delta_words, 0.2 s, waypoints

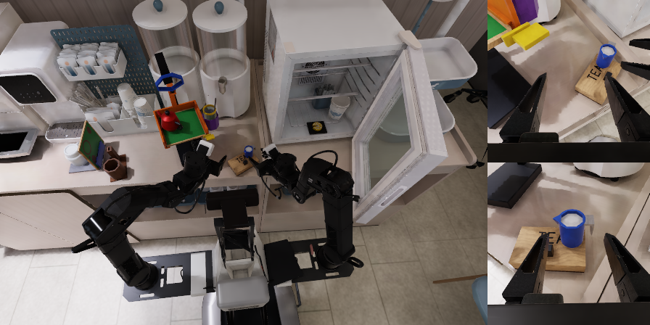R 38 837 537, -59 26 76, 79 3 61, 59. L -108 762 493, 37 39 84, 91 4 -42, 60. Camera 917, -1 86 52, 100 2 0

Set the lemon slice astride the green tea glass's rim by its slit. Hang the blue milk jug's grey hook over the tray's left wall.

R left 1 up 33 near 20 tipnear 1 cw 4 tipleft 3 open 1 L right 25 down 27 away 6 tipaway 1 cw 3 tipright 2 close 1
